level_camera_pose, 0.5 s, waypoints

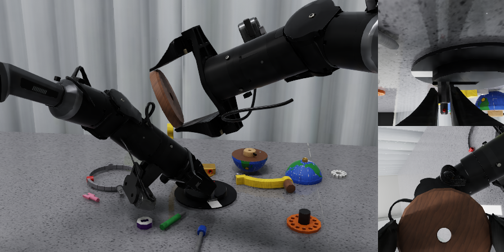R -21 164 620, -75 43 51, 41 90 -15, 85. L 32 359 732, 70 67 26, -35 0 94, 11. Camera 391, 0 32 95, 100 0 0
R495541405425543551541590485085 L508590433570567526465500594011

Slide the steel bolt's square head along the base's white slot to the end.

R495541405425542552540590485045 L508590433569567527463500593000
